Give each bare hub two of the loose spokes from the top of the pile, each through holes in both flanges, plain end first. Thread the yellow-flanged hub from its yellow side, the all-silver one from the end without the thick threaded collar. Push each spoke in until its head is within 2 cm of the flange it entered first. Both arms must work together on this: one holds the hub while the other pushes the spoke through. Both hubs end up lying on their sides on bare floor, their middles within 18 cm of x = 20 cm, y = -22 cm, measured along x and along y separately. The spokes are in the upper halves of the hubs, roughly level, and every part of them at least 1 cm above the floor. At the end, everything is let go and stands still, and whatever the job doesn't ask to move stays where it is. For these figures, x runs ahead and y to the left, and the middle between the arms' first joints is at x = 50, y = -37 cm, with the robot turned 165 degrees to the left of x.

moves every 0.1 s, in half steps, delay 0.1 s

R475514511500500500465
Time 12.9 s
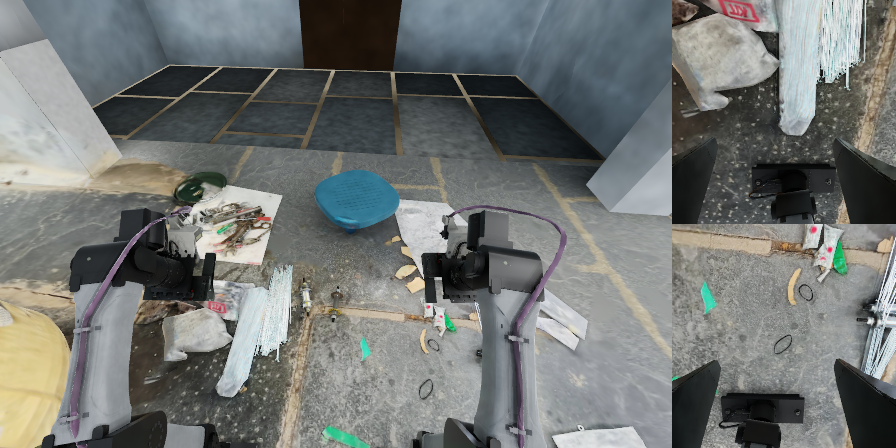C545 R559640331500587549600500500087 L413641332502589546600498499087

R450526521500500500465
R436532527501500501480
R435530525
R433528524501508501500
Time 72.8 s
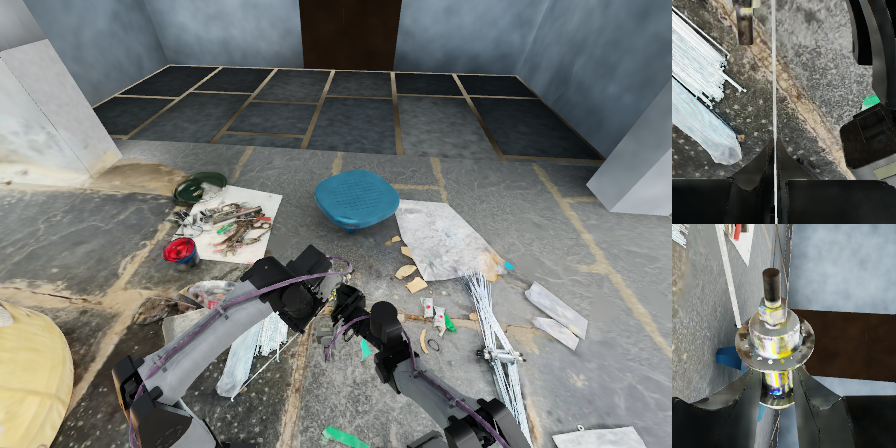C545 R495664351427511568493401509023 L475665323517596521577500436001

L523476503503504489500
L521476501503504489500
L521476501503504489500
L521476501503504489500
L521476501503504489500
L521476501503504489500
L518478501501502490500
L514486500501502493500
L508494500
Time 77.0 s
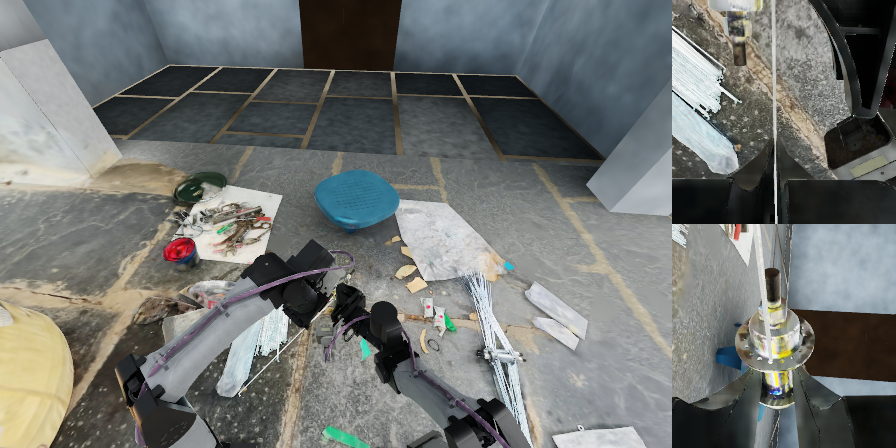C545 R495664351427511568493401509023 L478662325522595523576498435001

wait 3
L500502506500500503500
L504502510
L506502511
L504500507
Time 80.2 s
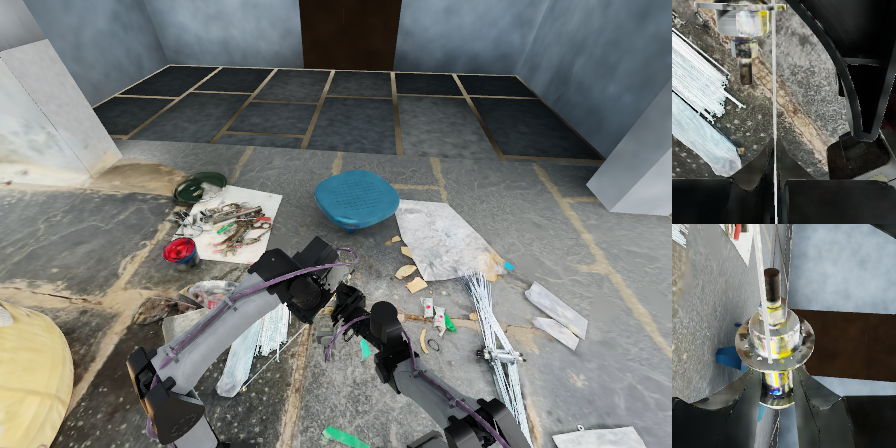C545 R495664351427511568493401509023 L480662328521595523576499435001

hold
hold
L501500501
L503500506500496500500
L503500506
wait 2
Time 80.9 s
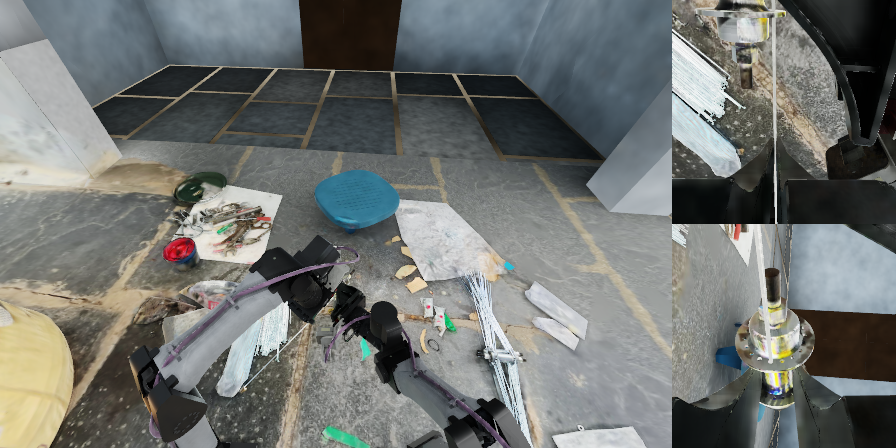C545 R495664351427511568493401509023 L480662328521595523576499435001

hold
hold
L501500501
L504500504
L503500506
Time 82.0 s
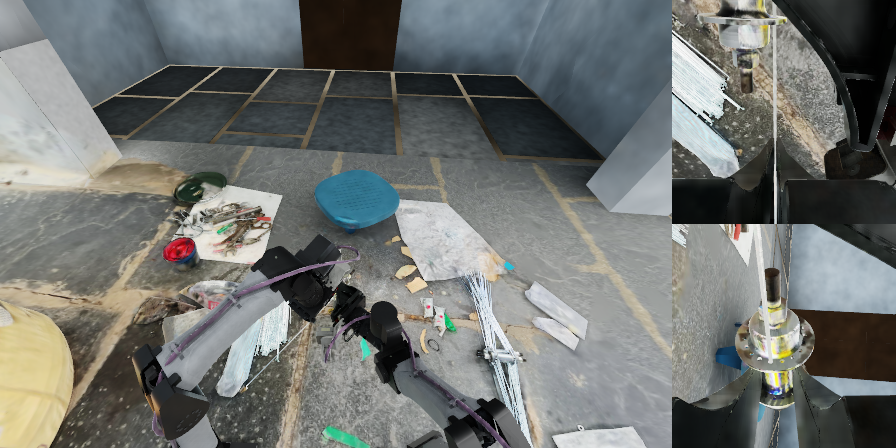C545 R495664351427511568493401509023 L481662329521595523577499436001

L501500504
hold
hold
hold
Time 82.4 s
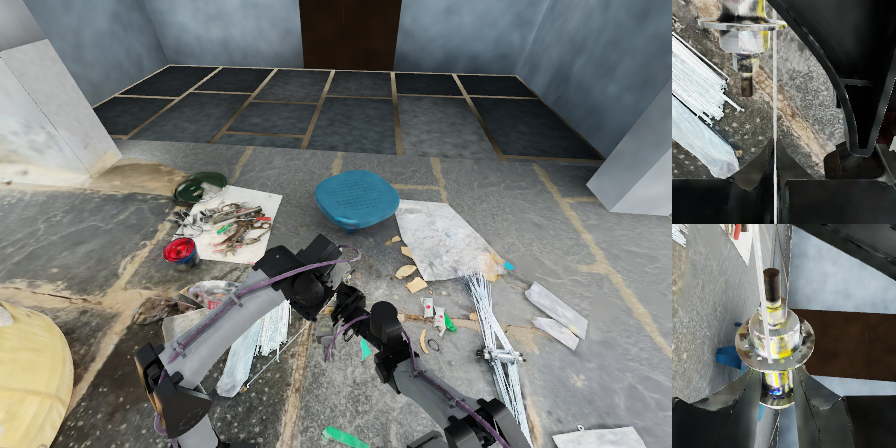C545 R495664351427511568493401509023 L481662329520595523577499436001

hold
L501500504500496500500
L504500504499494499500
L504500504499494499500
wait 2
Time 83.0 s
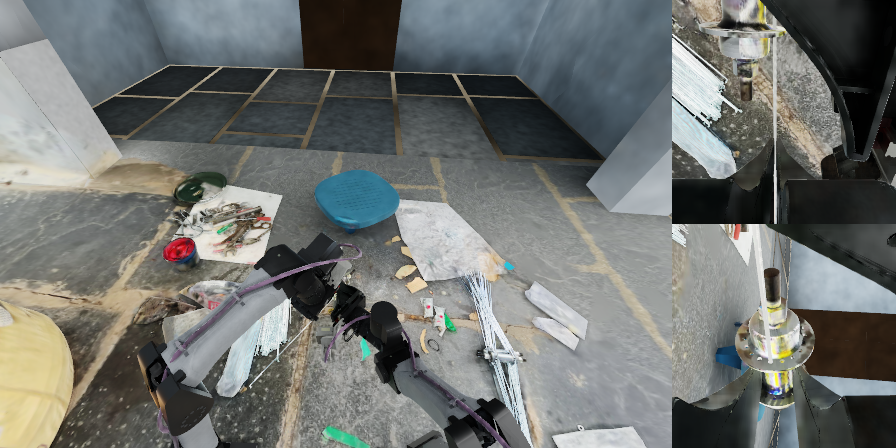C545 R495664351427511568493401509023 L482662330521595523578498438001

hold
hold
L501502501500496500500
L506502503499492499500
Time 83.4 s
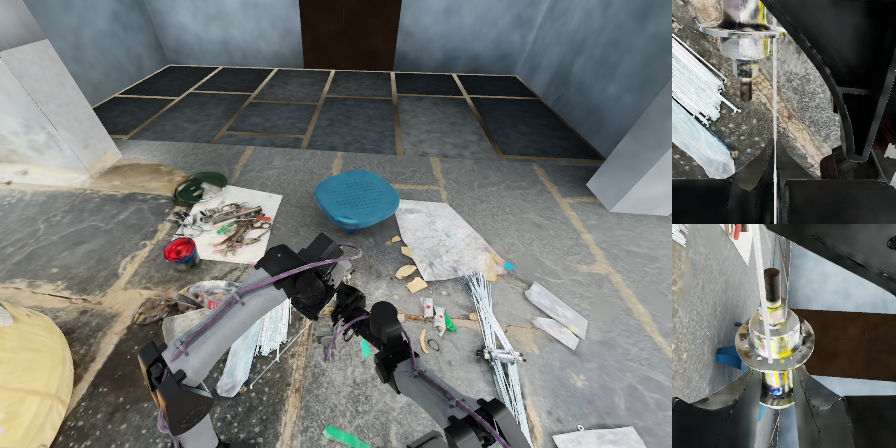C545 R495664351427511568493401509023 L482662330521595523579498438001

L506502503499492499500
L503502503500494500500
hold
hold
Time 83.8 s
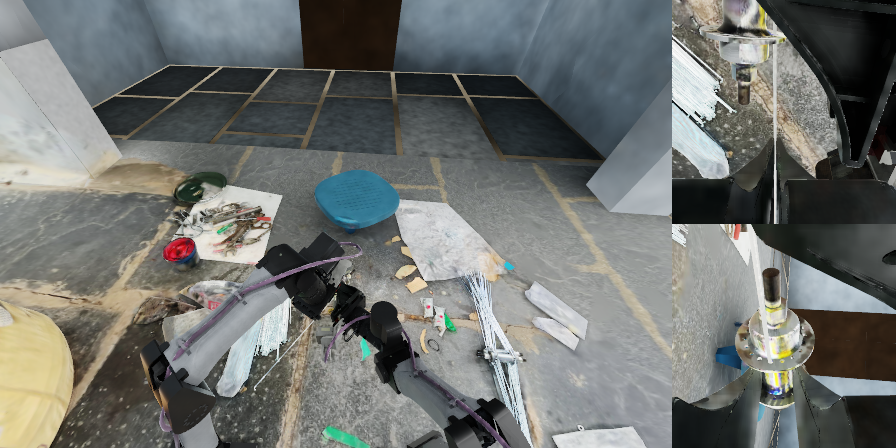C545 R495664351427511568493401509023 L483662330521595523581497441001

hold
hold
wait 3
L499500504
L499500504
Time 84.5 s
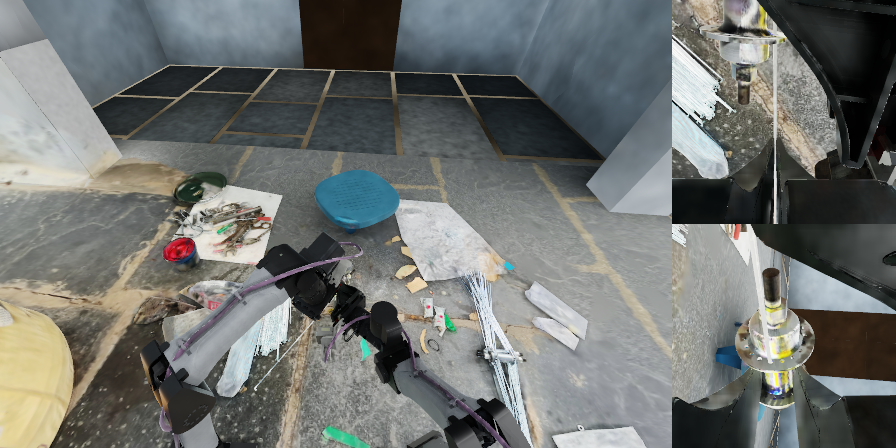C545 R495664351427511568493401509023 L483662330520595523581497441001

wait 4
L503500508501504501500
L507500513501506501500
L507500516503510503500
L507500513503512503500
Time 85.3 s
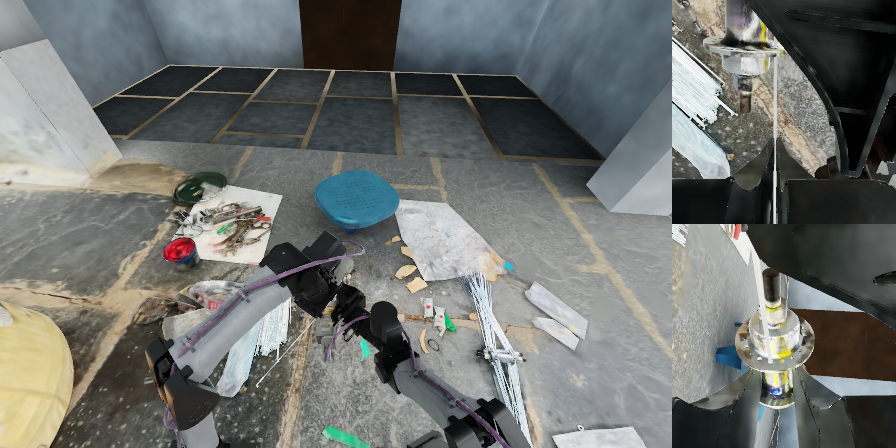C545 R495664351427511568493401509023 L484662332520595524580498441001

L507498513503514503500
L506498511500512503500
L504500507501510501500
L503500503500508500500
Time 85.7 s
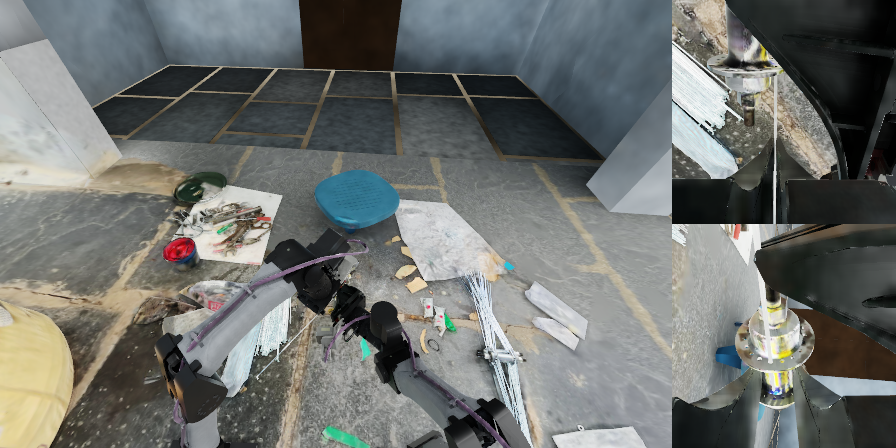C545 R495664351428511568493401509023 L485662334519595524578500437001

hold
hold
hold
hold
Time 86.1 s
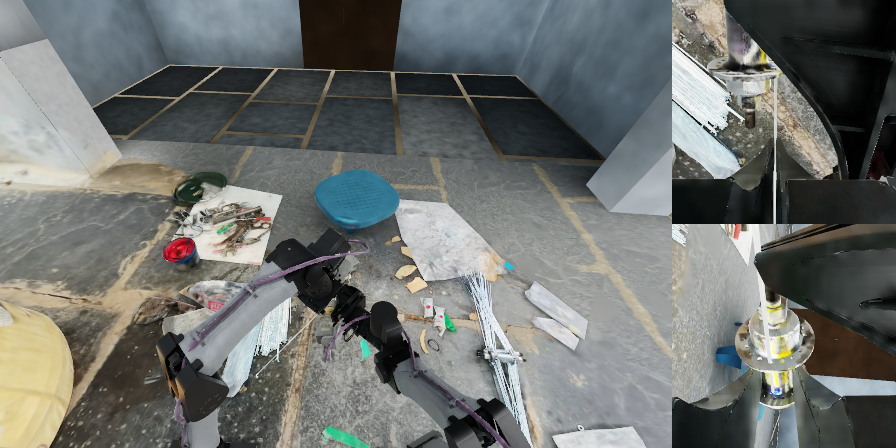C545 R495664351428511568493401509023 L485662334519595524577501436001

L506500503
L508500509500506500500
L508500506
L504502501
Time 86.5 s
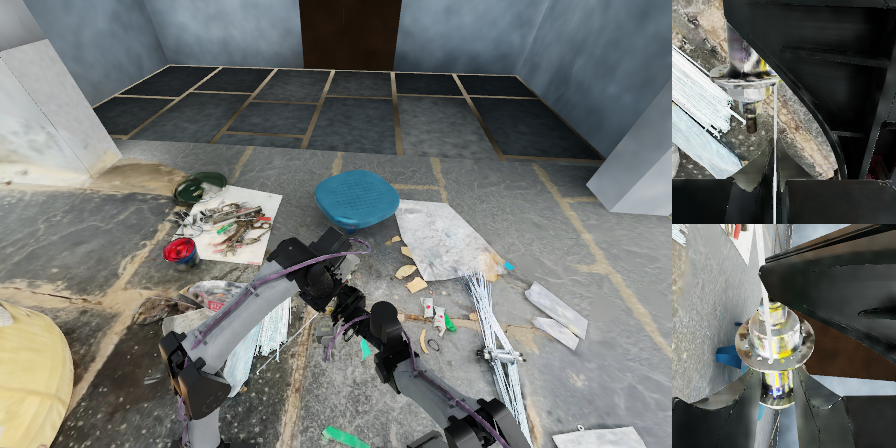C545 R495664351428511568493401509023 L486662335519595525576501435001

hold
hold
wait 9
L504500501
L507500504
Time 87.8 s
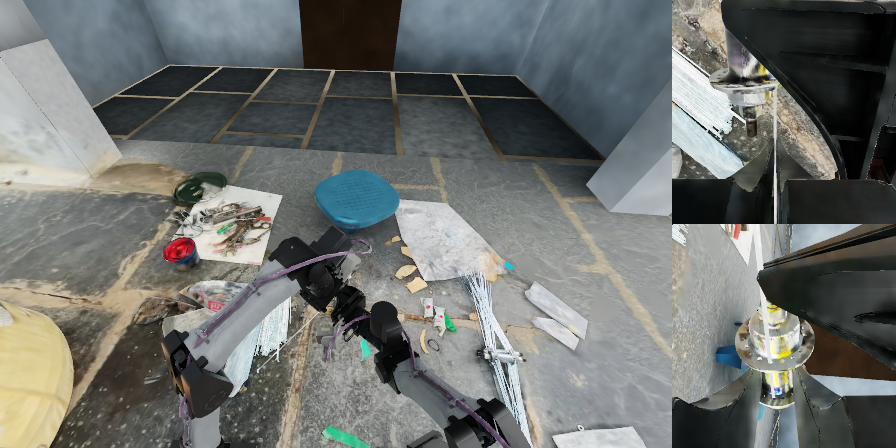C545 R495664351428511568493401509023 L486662336519595524575502434001

L507500504
L506500503
L504500501
L504500501
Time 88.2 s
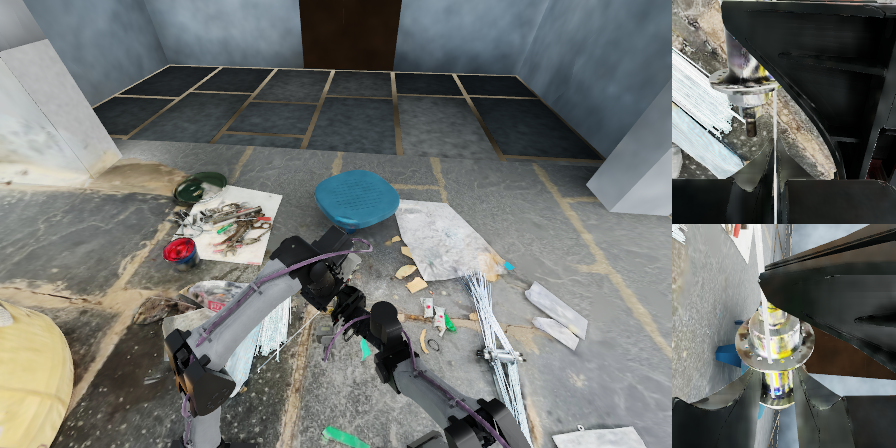C545 R496664352428511569493401509023 L487662336519595524575501434001

L504500501
L504500501
L504500501
L503500503
L503500503
hold
hold
L500500500501502499500
L500498497
L499500496
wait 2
L499500496
L499500496
L499500496
L497500494
L497498494
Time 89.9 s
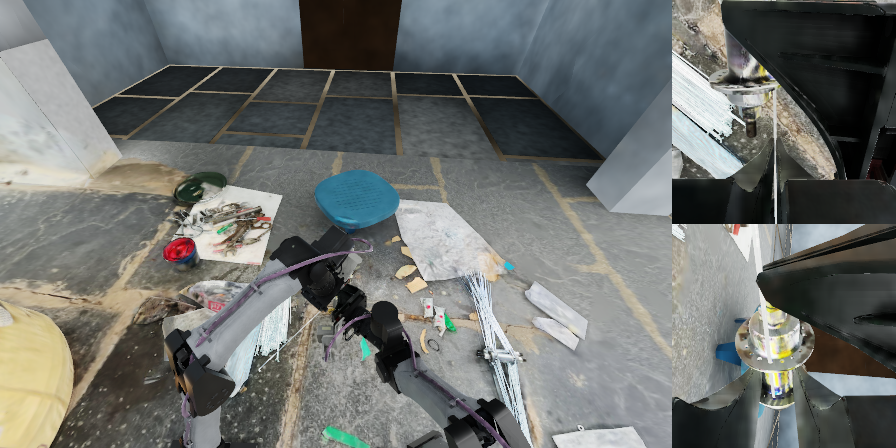C545 R496664352428511569493401509023 L487662336520595524575501433001

L497498494
L497498494
L497498494
L497498494
L497498494
L497498494
L497498494
L497498494
L497498494
L499498496
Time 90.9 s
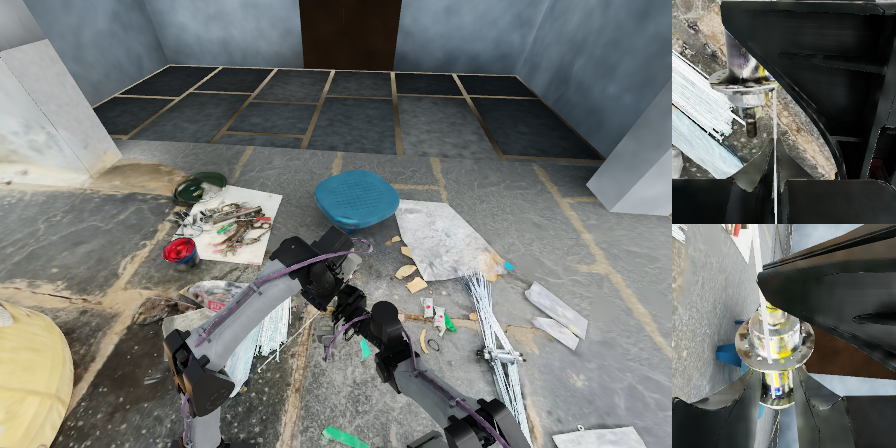C545 R496664352428511568493401509023 L487662336520595524575501433001

hold
hold
R503500503
R503500503
R503500503
hold
R503500503
L499498499499502499500
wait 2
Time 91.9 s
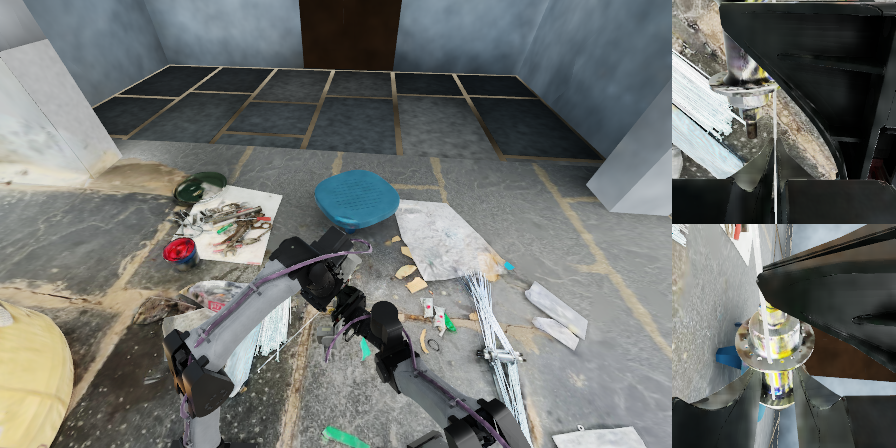C545 R495664351427511568493401509023 L487662336520595524574501433001

L501498499
hold
L503498500
L506498503
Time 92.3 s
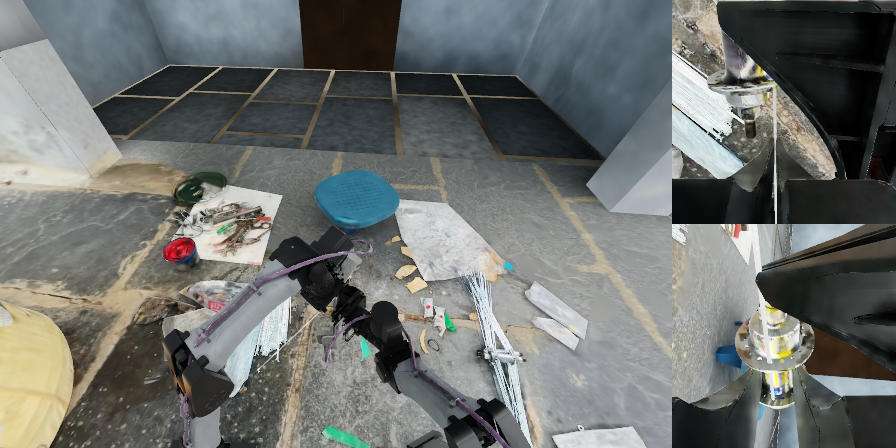C545 R496664351428511568493401509023 L487662336520595523574501433001

L506498506
L506498506
L506498506
L506498506
L506498506
L506498506
L506498506
L506498506
L506498506
L506498506
L506498506
L507500507
L507502507
L506502506
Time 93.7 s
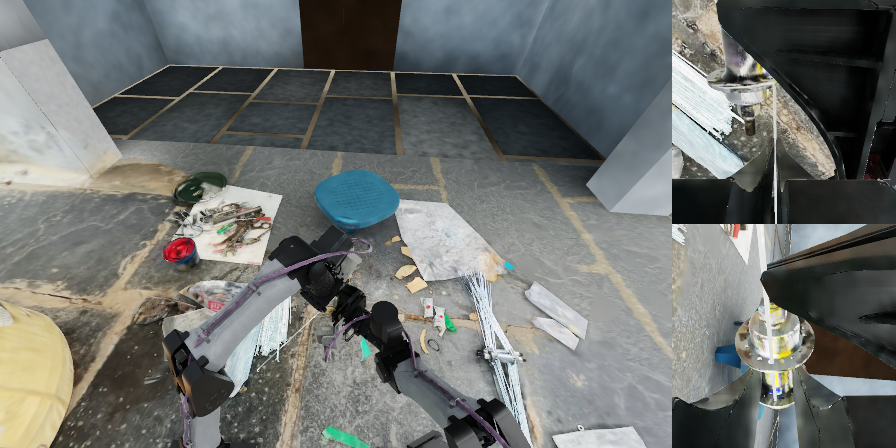C545 R496664352428511568493401509023 L487662336520595523574501433001

L506502506
L506502506
L506502506
L506502506
L506502506
L506502506
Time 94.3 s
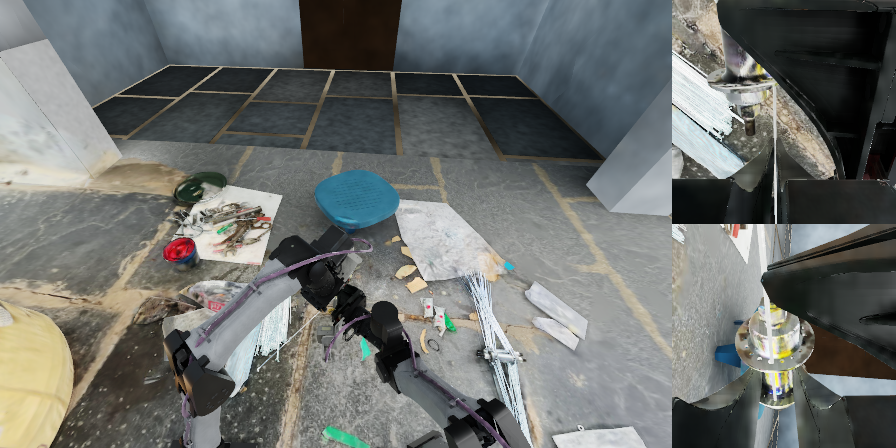C545 R496664352428511568493401509023 L487662336520595523574501433001

L504502504
L503502503
hold
hold
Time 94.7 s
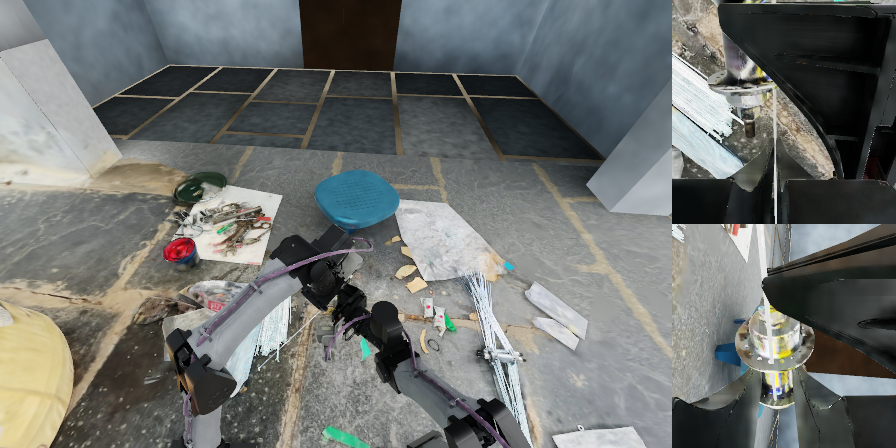C545 R496664352428511569493401509023 L488662336520595523574501432001

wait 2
L501504501500502500500
L504504501
L504504501
L506504503
L506504503
L507502504
L503502503
hold
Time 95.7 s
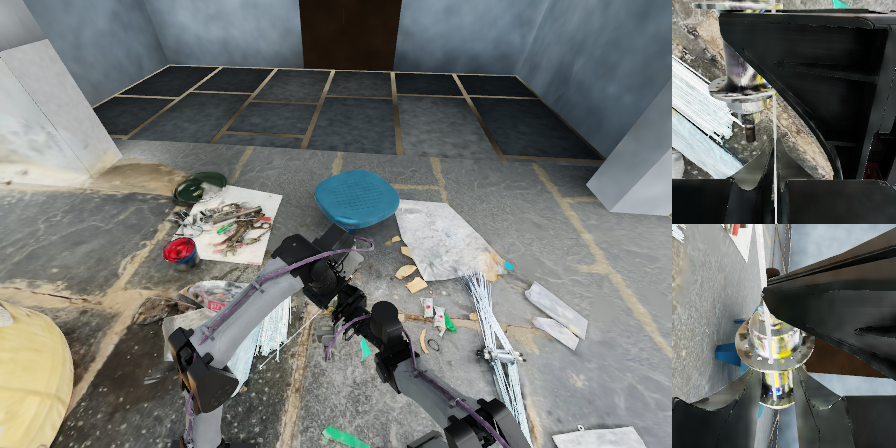C545 R496664352428511569493401509023 L488662337521595524574501432001

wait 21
L506502503
L507502507
L508500509
L507496507
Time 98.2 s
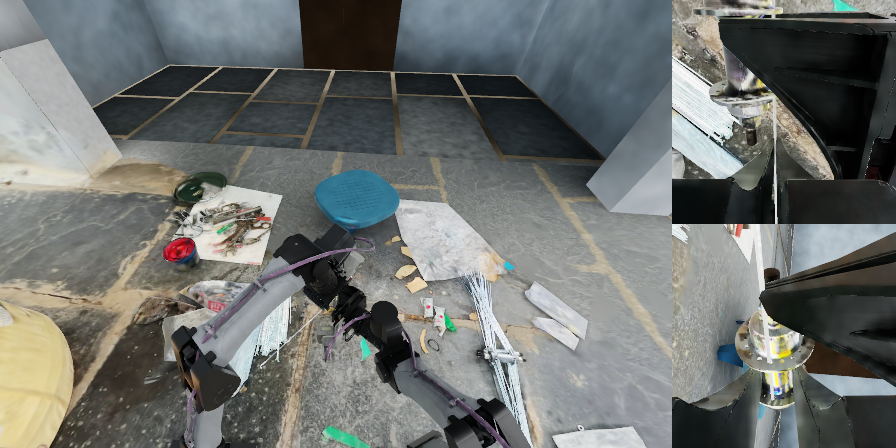C545 R496664352428512568493401510023 L488663337520595523573501432001

R500496500 L506494506
R500496500 L506494506
L506494506
R500496500 L507494504
R500496500 L506494506
R500496500 L506492506
R500496500 L506494506
R500496500 L506494506
R500496500 L506494506
L507494504
L507494504
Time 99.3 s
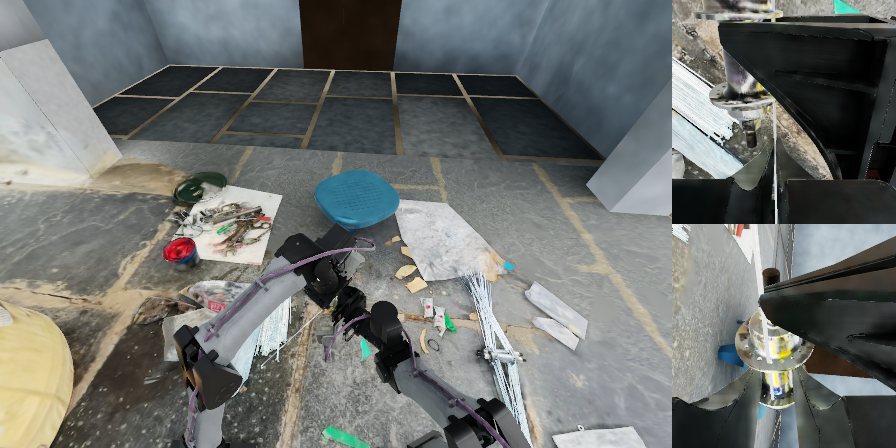C545 R496664352428512568493401510023 L489663338520595522573501432001

L504494504
L504496504
L504496504
L504496504
L504496504
L504496504
L503496503
L503496503
L503496503
L503496503
L503496503
L503496503
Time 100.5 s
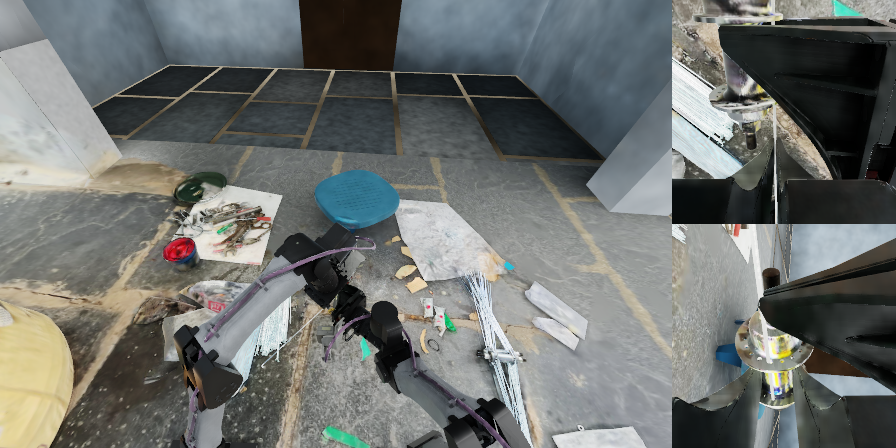C545 R496664352428511569493401509023 L489663338520595523573501432001

L503496503
hold
hold
hold
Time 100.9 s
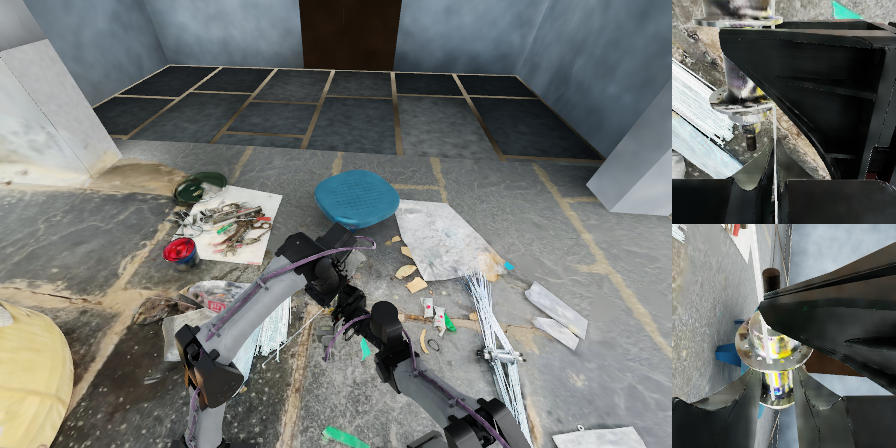C545 R496664352428511569493401509023 L489662338520595523573501432001

L500498500501500499514
L500498500501500499509
L500498500501500499506
R504502501
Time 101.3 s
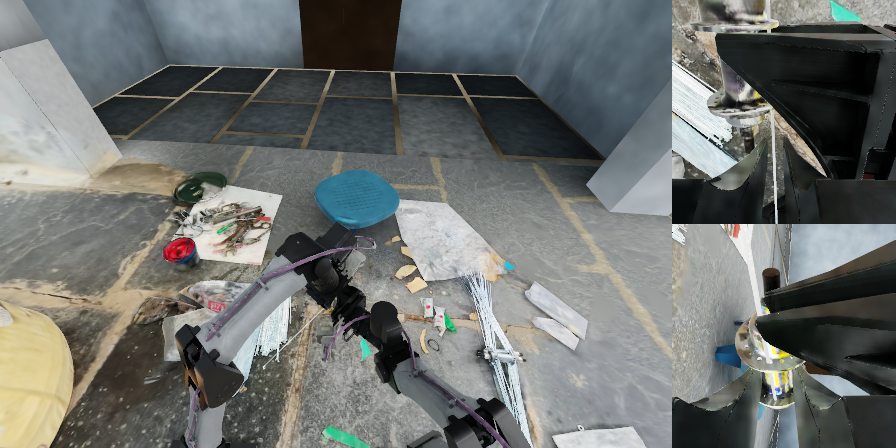C545 R495664352428511568493401509023 L490662338521595522573500432010

R504502501
L497498503
L496498501
L479490482501494501500
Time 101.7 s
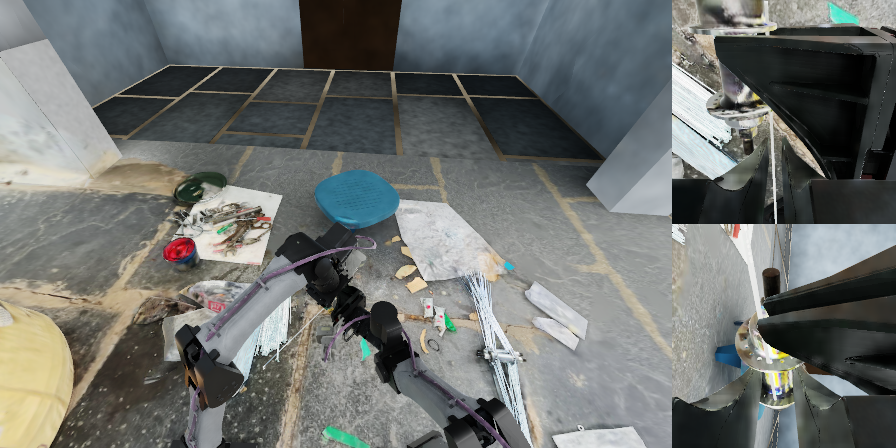C545 R495664352428511568493401509023 L490662338522595522573500432009

L462482462500492500500
L444482443500492500500
L435474435506492497500
L441478440507494496500
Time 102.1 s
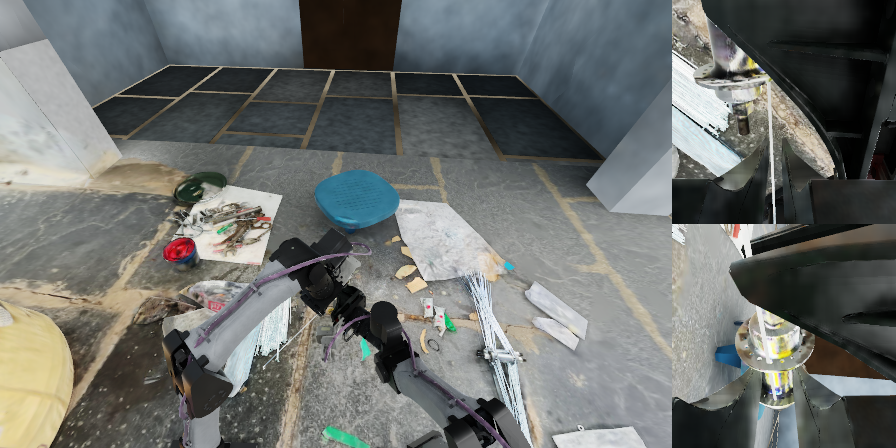C545 R495664352428511568493401509023 L485663333520596520574499432009

L439486442506494497500
L437498439503494500500
L441500443
L441498443
